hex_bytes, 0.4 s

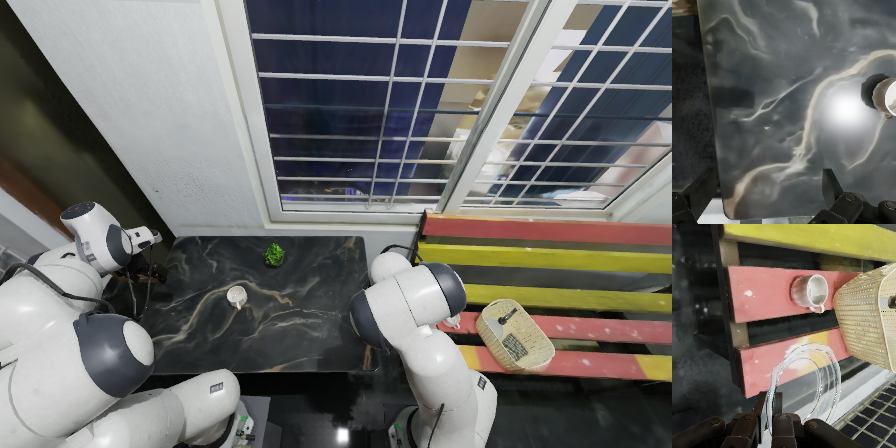R 352 1112 397, 62 78 -8, 77 -62 -12, 9. L -591 835 428, 1 100 0, 100 -1 -3, 87. Camera 1081, 2 77 64, 100 -3 0

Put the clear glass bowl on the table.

7FE6C95B07FB98D61DFF0800800800800800800006
